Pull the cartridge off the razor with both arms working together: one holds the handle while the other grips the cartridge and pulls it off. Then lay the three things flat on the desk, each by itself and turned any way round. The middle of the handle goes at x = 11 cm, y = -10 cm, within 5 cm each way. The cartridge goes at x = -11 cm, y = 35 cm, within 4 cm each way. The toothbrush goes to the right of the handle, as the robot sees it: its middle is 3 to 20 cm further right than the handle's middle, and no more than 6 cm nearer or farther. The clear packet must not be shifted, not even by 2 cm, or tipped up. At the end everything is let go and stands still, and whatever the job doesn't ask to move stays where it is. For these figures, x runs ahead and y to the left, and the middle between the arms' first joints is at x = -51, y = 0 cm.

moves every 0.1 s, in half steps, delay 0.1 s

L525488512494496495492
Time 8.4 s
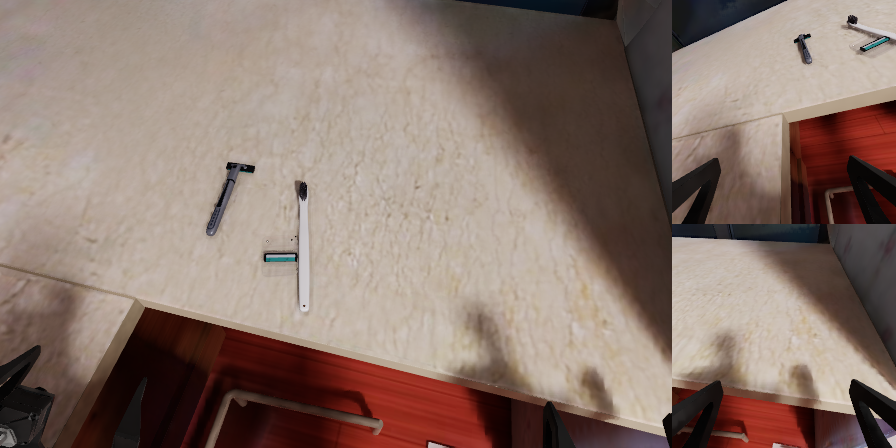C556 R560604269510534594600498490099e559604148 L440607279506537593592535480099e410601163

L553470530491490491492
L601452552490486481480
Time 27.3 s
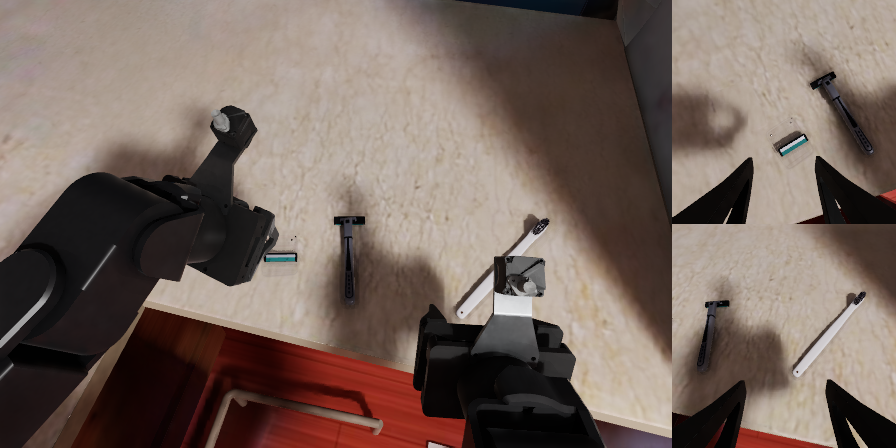C556 R523597296503564577600499496051e541599191 L469594313537577552583498444052e401567228

R379508584472492502489 L386466503515528493506
R391524567474492502486e462442601 L408478502512524495507
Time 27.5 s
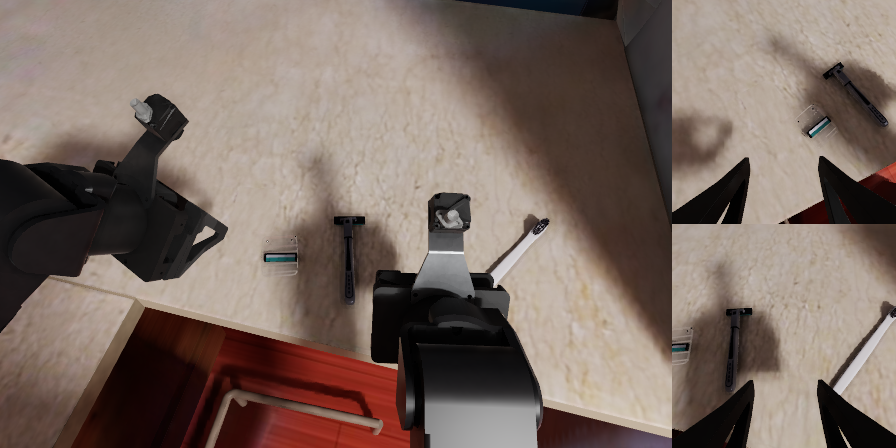C556 R514597303501569572600501498042e537595199 L462590312544573551576499435056e394564225

R414538555476494500492e485444586 L418486505508516497500
R462560529484496495495 L449492510504506498500
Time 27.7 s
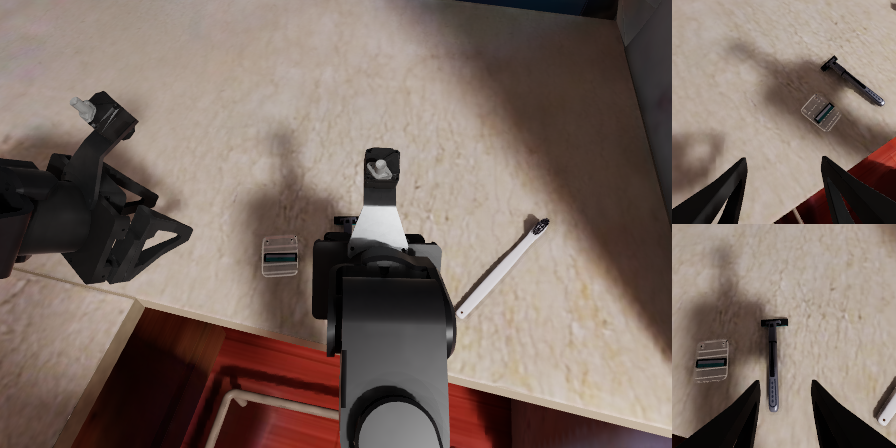C556 R504599310499574568600501501034e534589209 L453591311549572549571501429059e387561223

R489570511492500497500 L475496508
R496550496 L497492506
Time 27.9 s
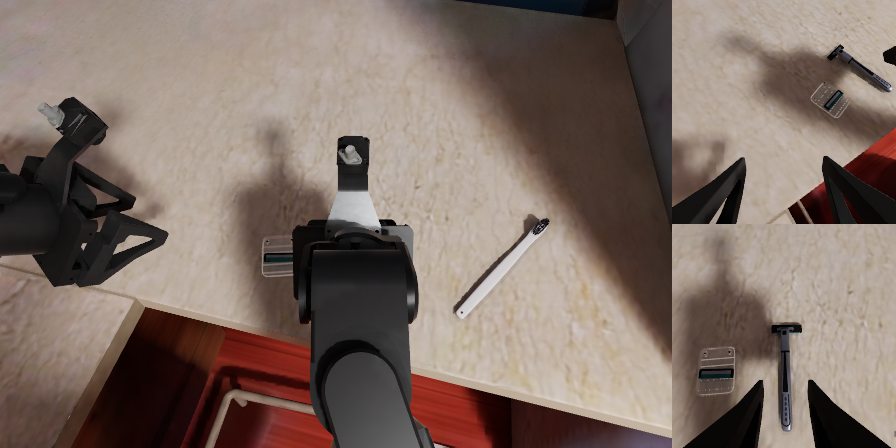C556 R504603311500574567600499500034e534588210 L451591312548572549571501429059e387560222

R495534490492500501500e512500501 L502490506
R496512494e512498505 L502490506
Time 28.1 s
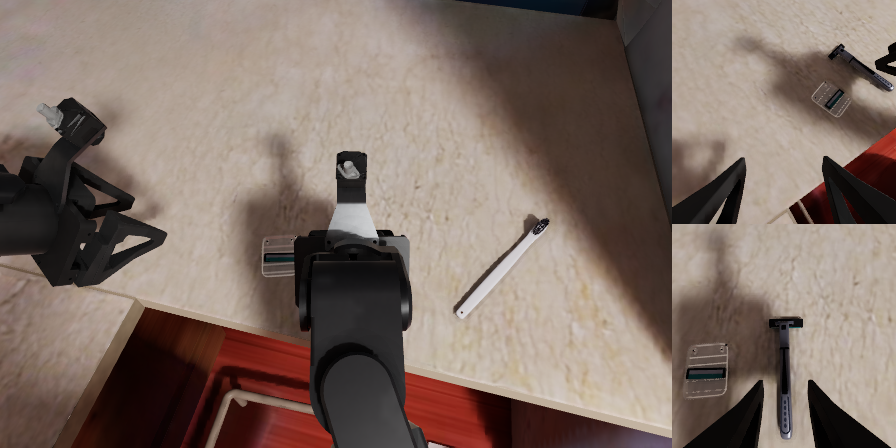C556 R503606310499576566600502499034e534589210 L451591312549572549571501429059e386560222

R500504498 L500490506
R508506499 L500492504
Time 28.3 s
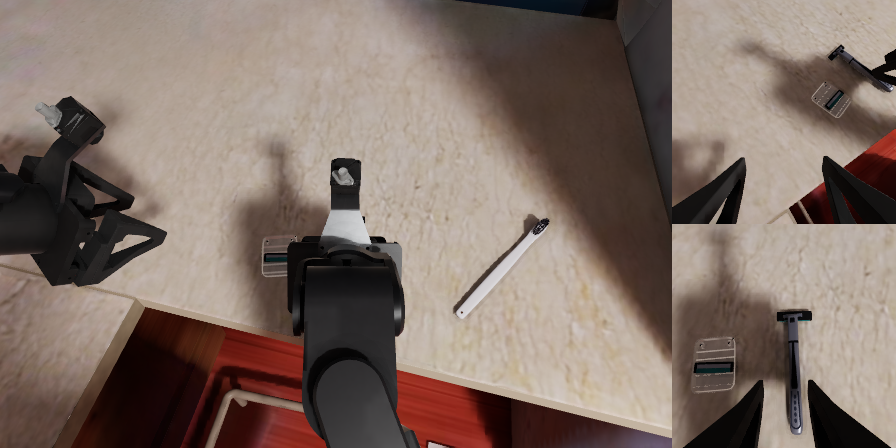C556 R502606310498576565600502500034e535588210 L451591312549572549571500429059e386560222

R508506501 L500494504e506508500
R506504500 L500496502
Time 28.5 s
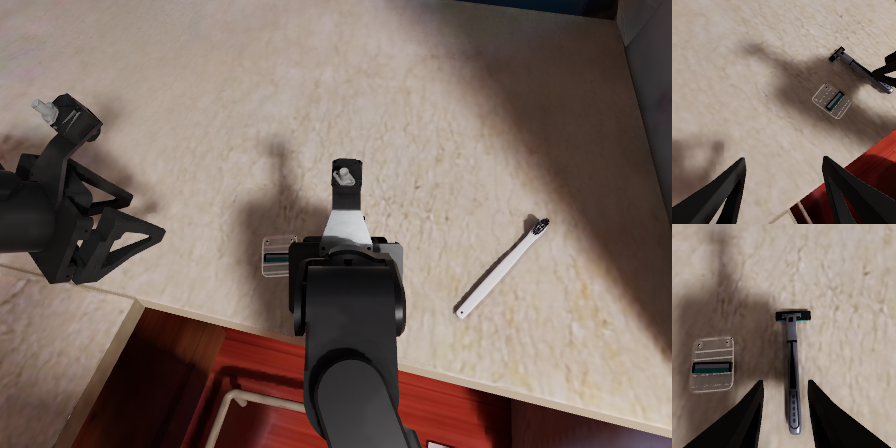C556 R502607310499576565600501500034e535589210 L450589313549571550571500430059e386560222

R504504500
L508508497
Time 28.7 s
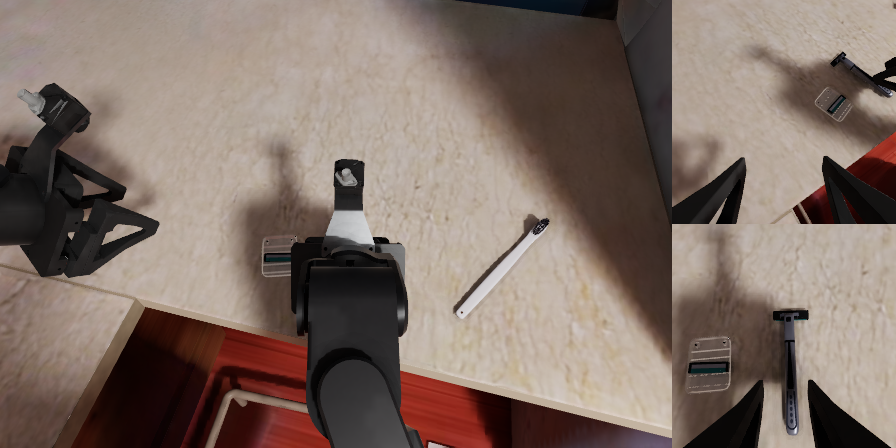C556 R503607310499576565600501500034e535589210 L450588313550571551571500430059e386560222

L506506498
L504504498
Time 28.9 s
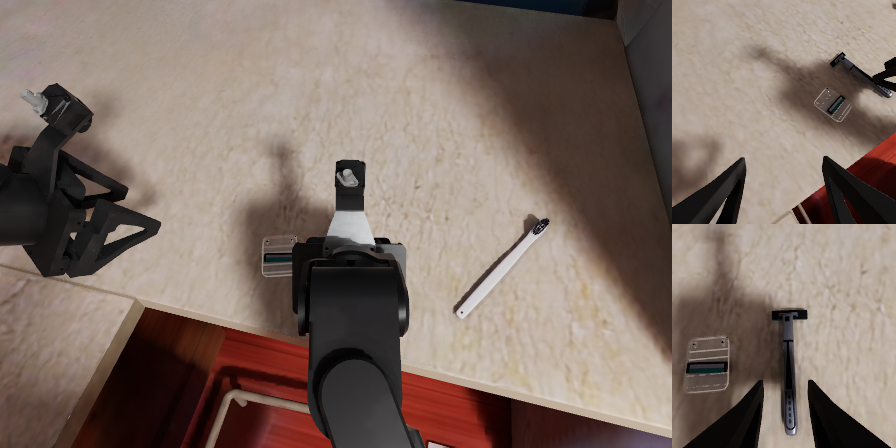C556 R503607310499576565600501500034e535589210 L451589313550571550571500430059e387561222

hold
hold
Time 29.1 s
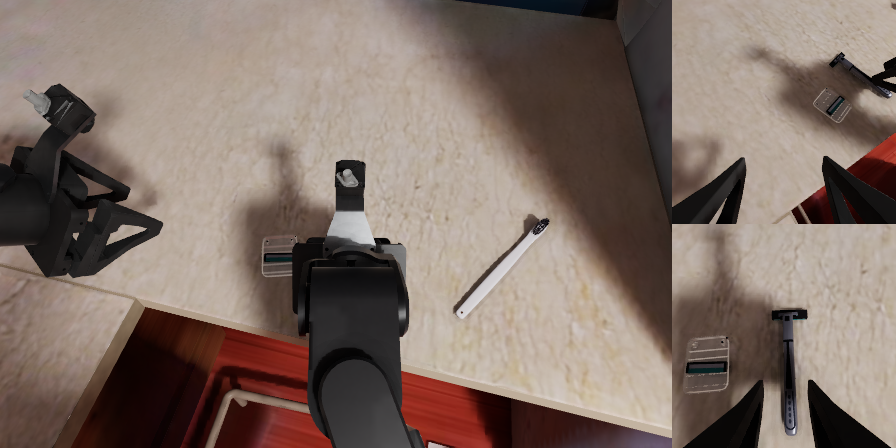C556 R503607310499576565600501500034e535589210 L451589313549571550571500430059e387561222

hold
R502512504502498498500
R506526505
R508534503
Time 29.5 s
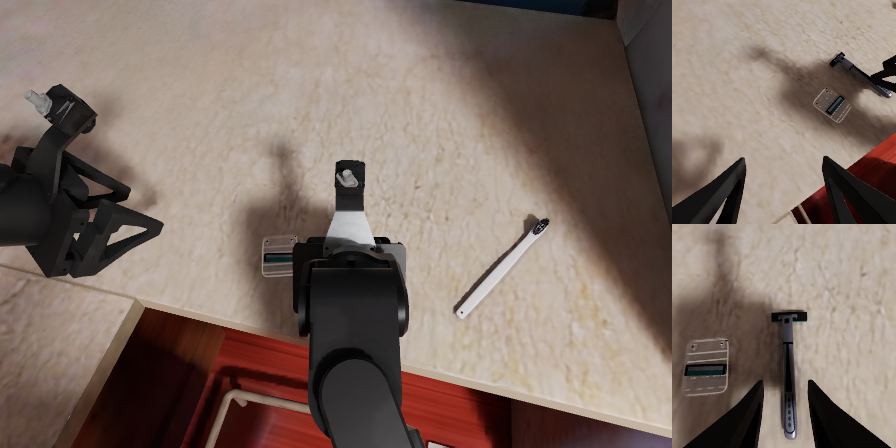C556 R504609311500575566600500501034e536589210 L451589313549571550571500430059e387561222

R504534502e525494510
R498526502e527490514
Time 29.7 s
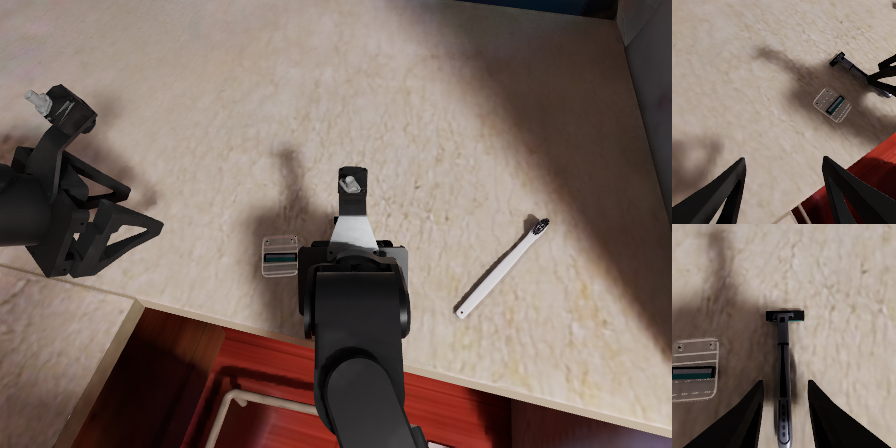C556 R503612311498576565600503500034e537588211 L451589313549571550571500430059e387561222

R506516505500496494500
R500506506
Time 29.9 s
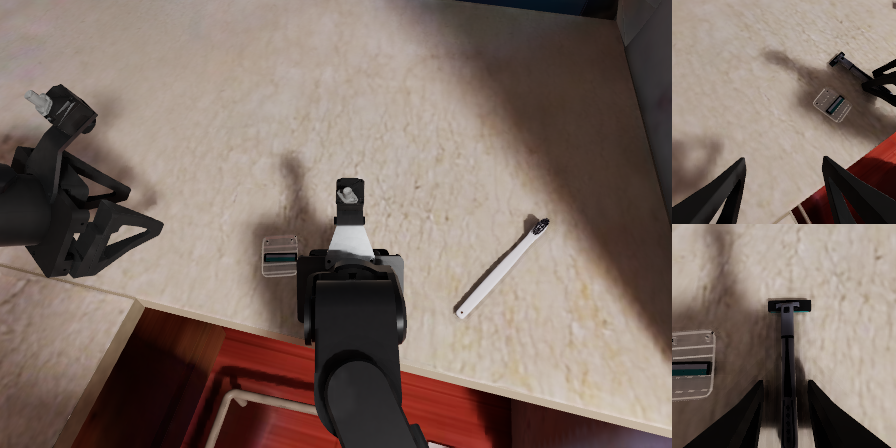C556 R504614311500576565600500501034e540588212 L451589313549571550571500430059e387561222

R498502504
hold
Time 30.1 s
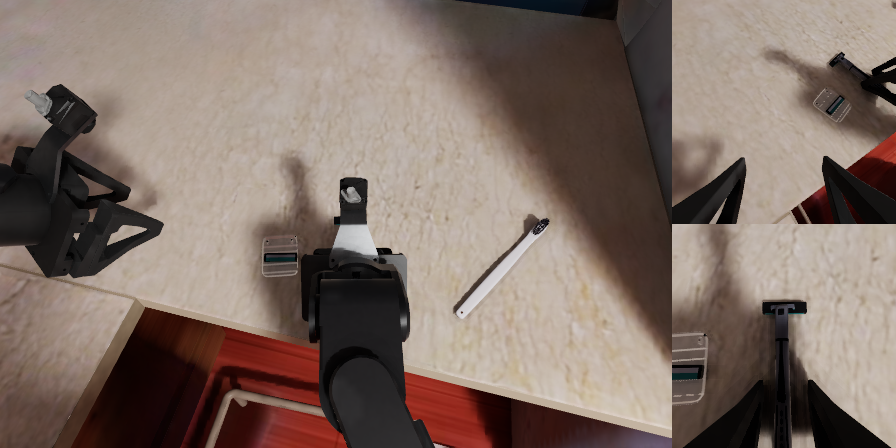C556 R504615311500576565600500501034e540587212 L451589313549571550571500430059e387561222

Re509494507
Re509494507
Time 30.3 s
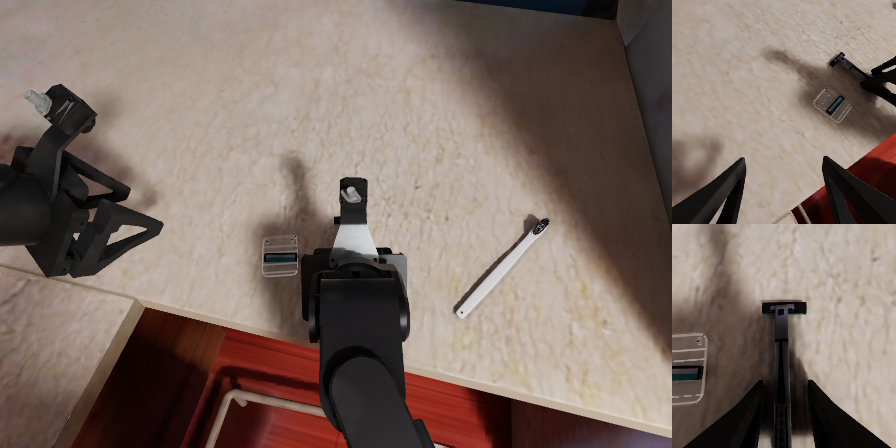C556 R504615311498576565600501501034e540587212 L451589313549571550571500430059e387561222

hold
hold
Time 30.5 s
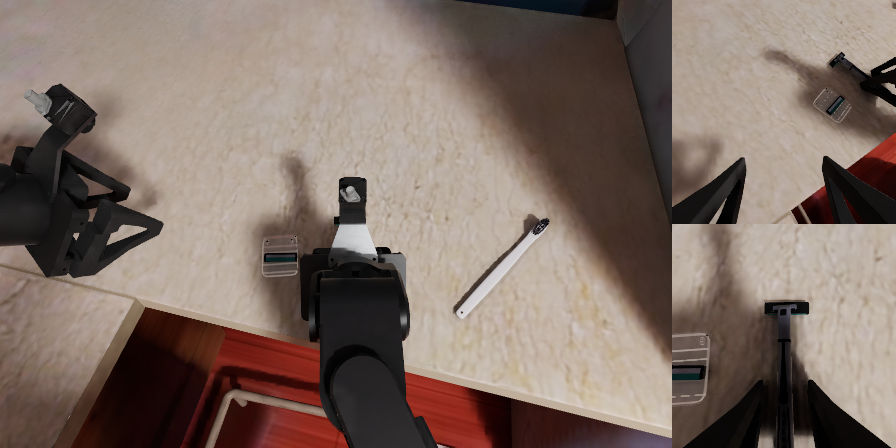C556 R504615311499576565600500502034e541587213 L451589313549571550571500430059e387561222

hold
R496502498500500500466
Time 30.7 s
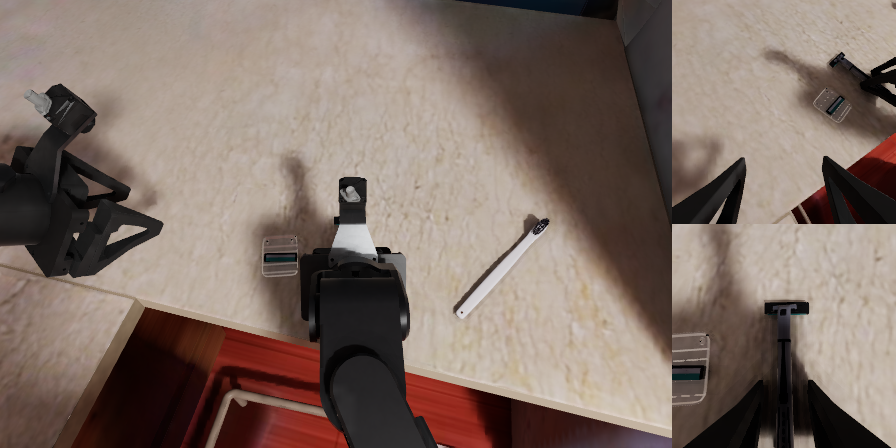C556 R504615311499576565600500502034e541587213 L451589313549571550571500430059e387561222

R498502500500500500466
R498500500500500500480
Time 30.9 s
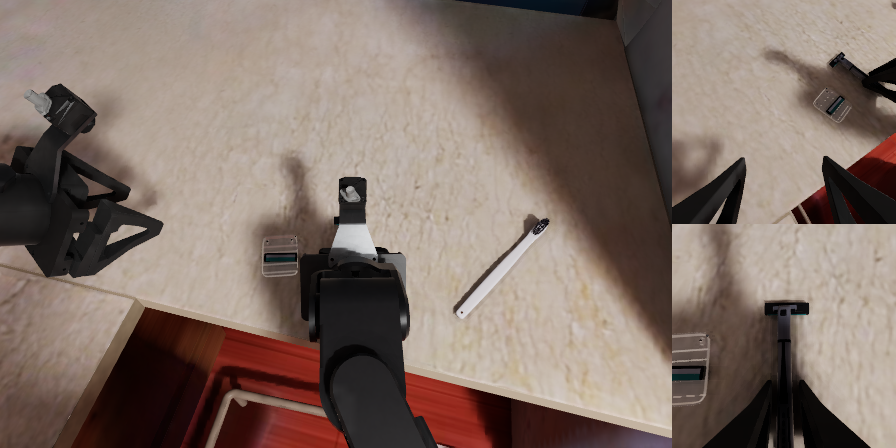C556 R504615311499576565600500502011e541587213 L451589313549571550571500430059e387561222

R498500500500500500490
R498500500500500500490
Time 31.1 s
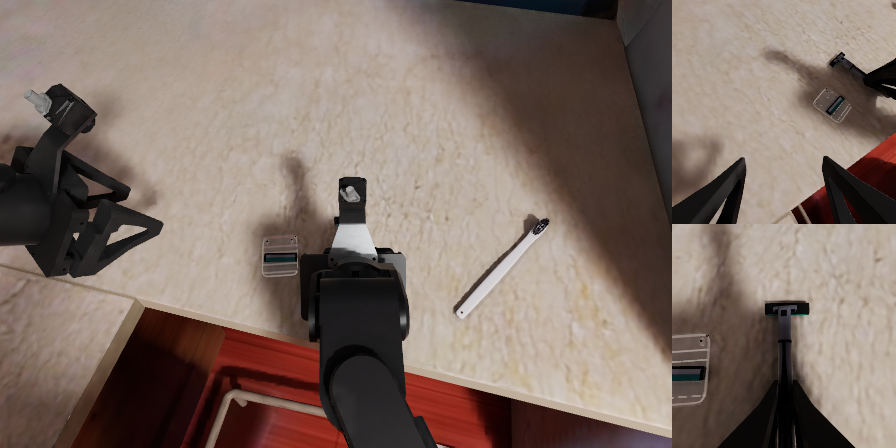C556 R504615311499576565600500502011e541587213 L451589313549571550571500430059e387561222

R498500500500500500490
R498494500504488498490 L510498499504512500500
R498486500510476497490 L518494499508524501500
R506472500516464495490 L522498502512534503500
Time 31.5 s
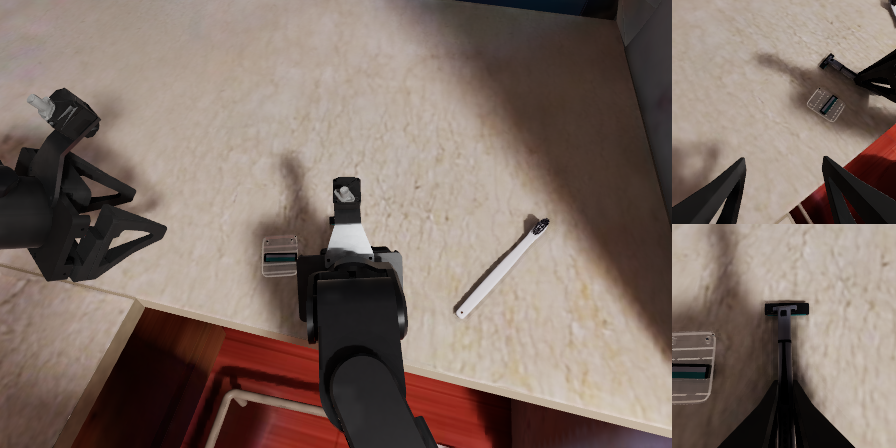C556 R502614312494575566599499511011e544587213 L453589311554569547564502423059e387560223

R514460501519456492490 L529492506516544503500
R508454497521452492490e588486501 L531494506516546503500
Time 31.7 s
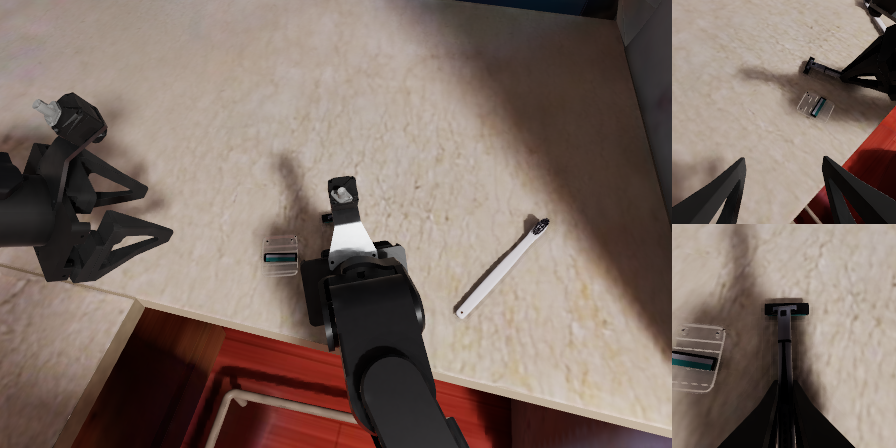C556 R503612312485571568596495527011e550586213 L457586311563565542549509414059e388557226

R504450496523450492490e585478505 L531498506514548503500
R506450496525446490490 L532498503514550503500
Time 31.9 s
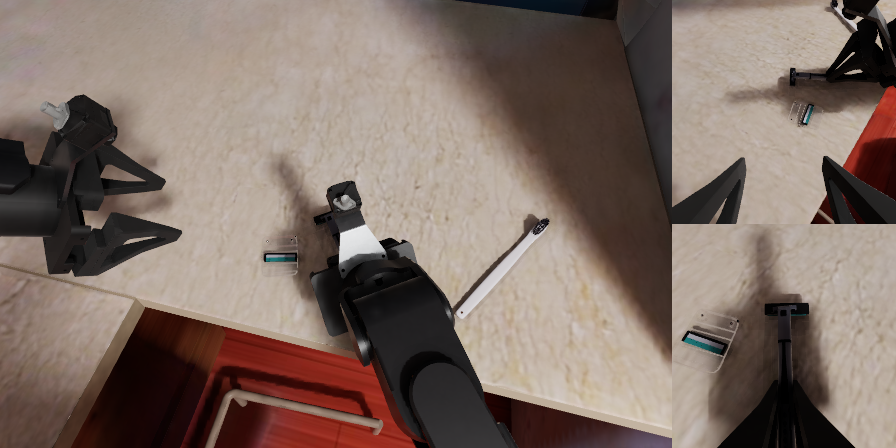C556 R503611310474568568589490544011e558585212 L461586310570563534532515406059e390553230

R504440500526448494490 L533494509516548501500
R506444496523448492490 L535492505514546501500
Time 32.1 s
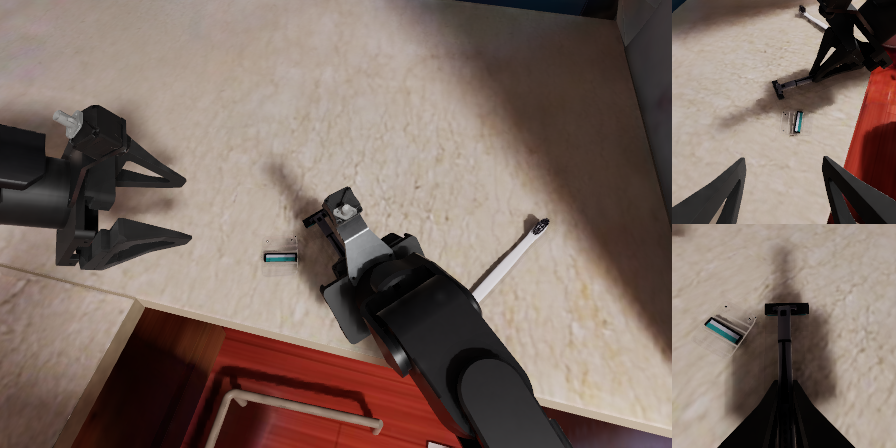C556 R503607310462563567579484559011e566581214 L465585311575561525513523404059e394549235

R503450490523448492490 L536490503514548501500
R505454490521452490490 L536490503516548501500
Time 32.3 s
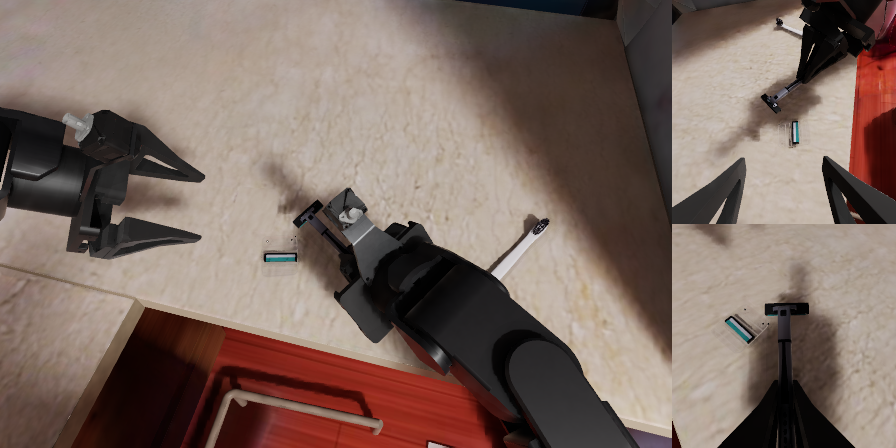C556 R502601308448558562562476575011e573576216 L470584310580558511491531405059e400541242

R509462489519454490490 L534492501514546503500
R505466492517460493490 L534508499511534507500
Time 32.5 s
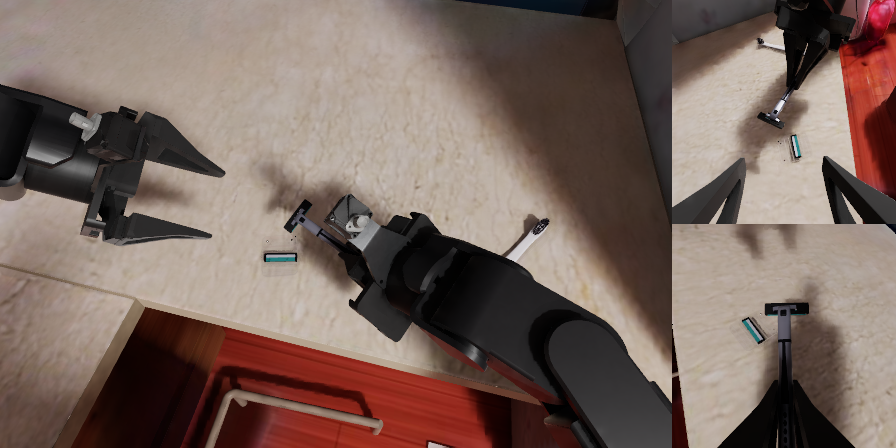C556 R501597307440555557550470581011e576572218 L473582310582557503479536409059e404536245

R511478493513470491490 L536518499507522507500
R512486495509476493490 L536528499502510504500
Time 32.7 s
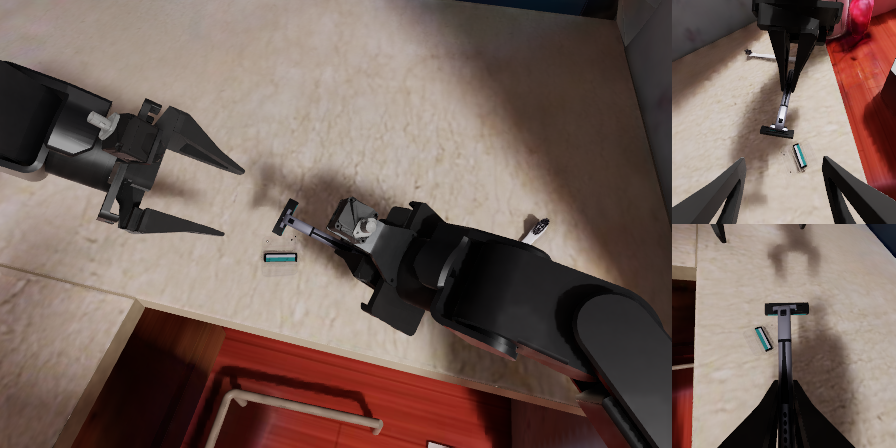C556 R502595305433554552538465586011e580567220 L479584310581559497470538413059e410532248

R508488495508480495490 L532530499
R508492501504492496490 L514520501
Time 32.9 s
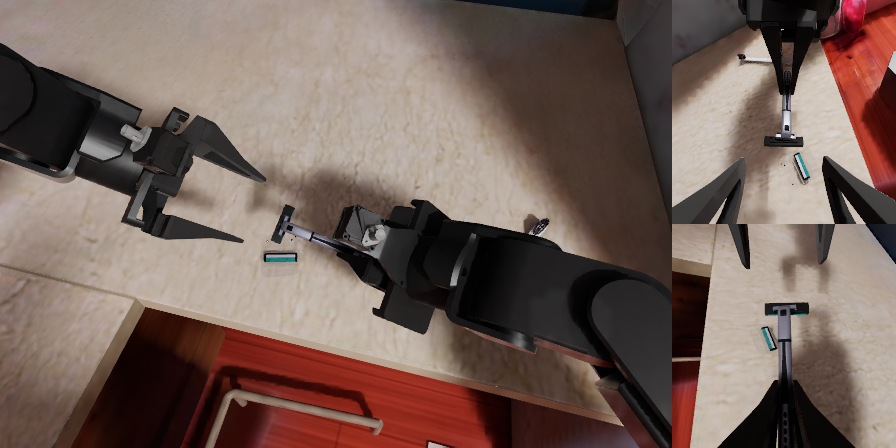C556 R502594305431554549532463587011e581565221 L482585310580560497468538413059e412533249

R508496501 L502510500
R502498500 L492506503
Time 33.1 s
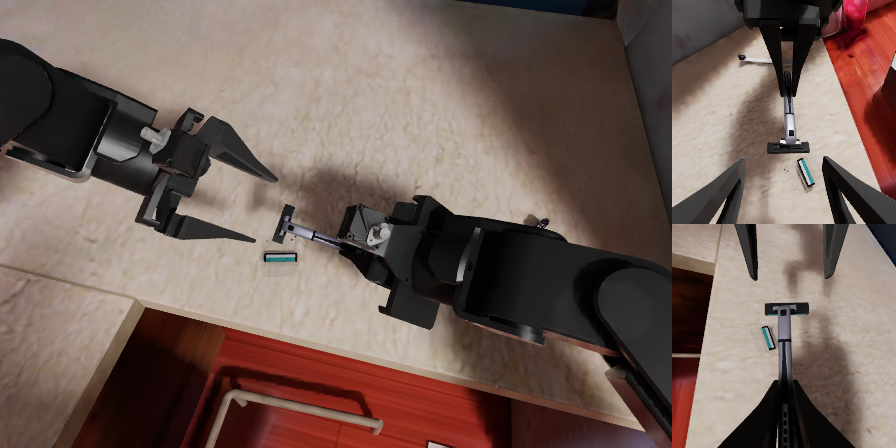C556 R502594305431554549532462587011e581565221 L482585310580560497468539413059e413533250

L492506501
L494506500
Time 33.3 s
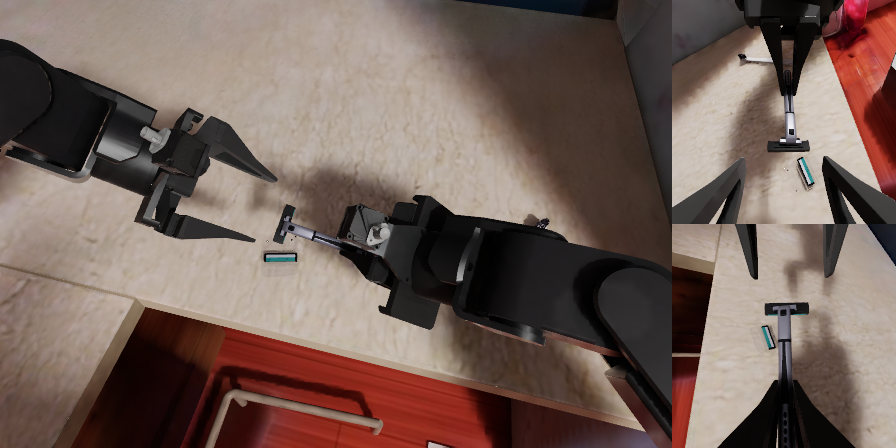C556 R502594305432554549532462587011e581565221 L482585311580560498469538413059e413533250

L494506500
L494506500
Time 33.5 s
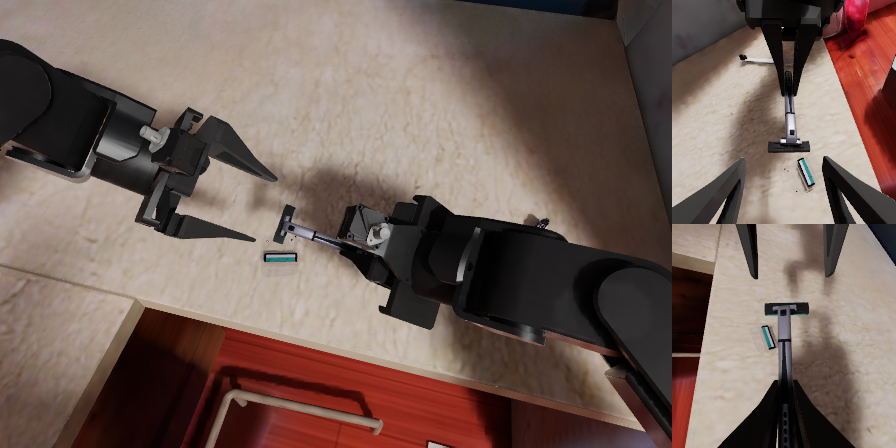C556 R502594305432554549532462587011e581565221 L482585311580560498469538413059e413533250

L494506500
hold
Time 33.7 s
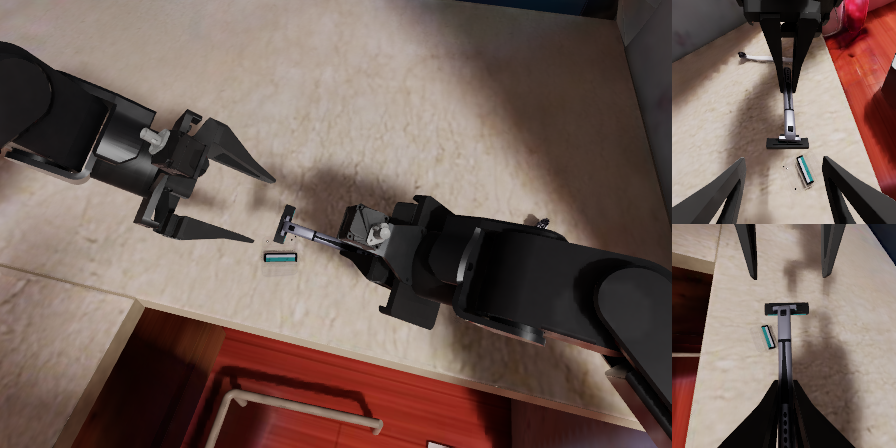C556 R503594305432554549532462587011e581565221 L482586311580560498469538413059e413533250

hold
hold
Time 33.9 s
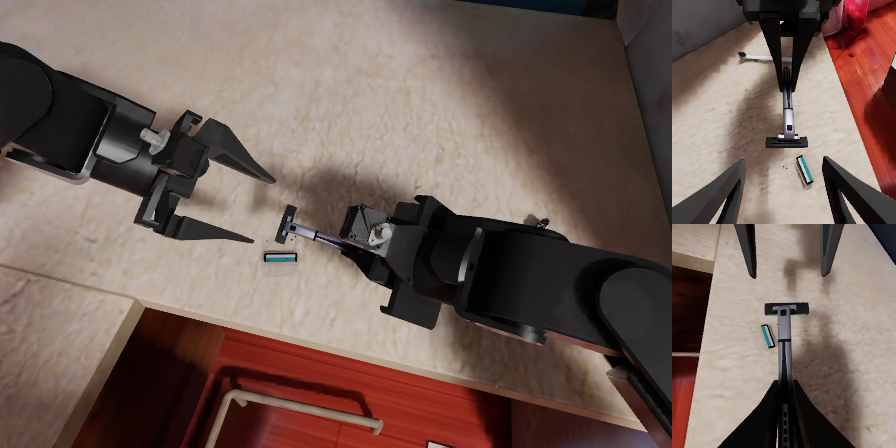C556 R503594305432554549532462587011e581565221 L482586311580560498469538413059e413533250

hold
L512510497
L524520496
L530526494
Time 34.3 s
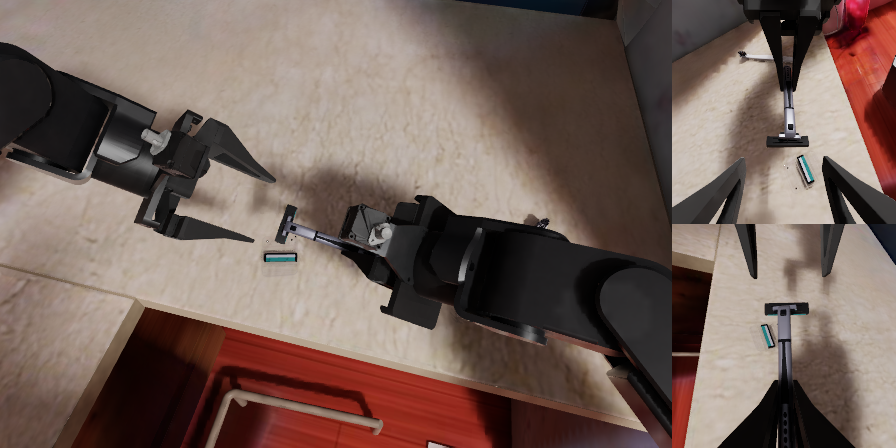C556 R503594305432554549532462587011e581565221 L482587311580560499470539413059e414533250

L535526491
L530518496498502498496
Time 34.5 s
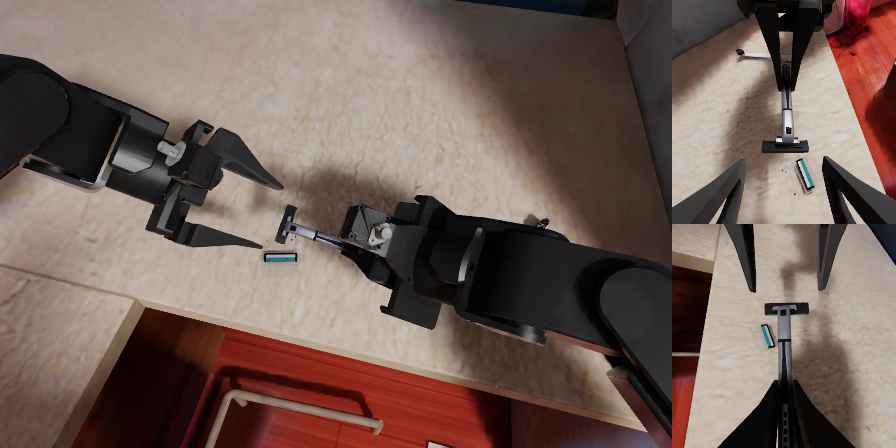C556 R503594305432554549532462587011e581565221 L485590310580560498469538413059e415535250

L522514498
L514512499
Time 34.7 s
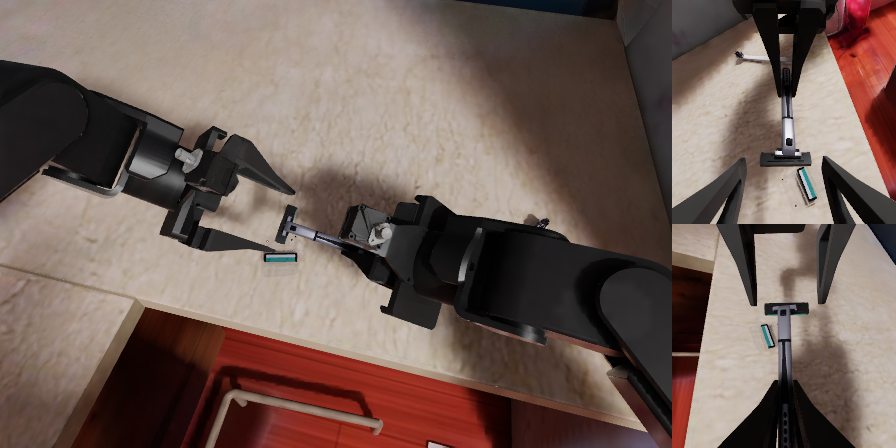C556 R503594305432554549532462587011e581565221 L487591311580560498469538413056e417535250

L514510497
L510508495
